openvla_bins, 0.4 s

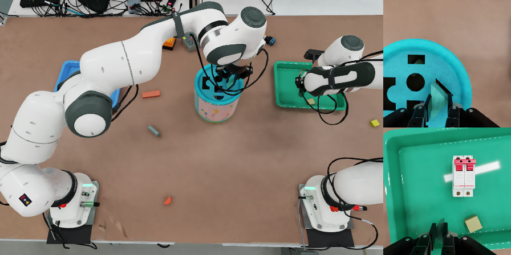R 516 -175 1060, 4 26 97, 98 16 -8, 15. L 160 -193 926, 1 26 97, 100 4 -2, 27. Camera 1024, -2 -36 -93

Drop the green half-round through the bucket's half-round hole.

128 128 128 128 128 128 1 128 128 128 128 128 128 0
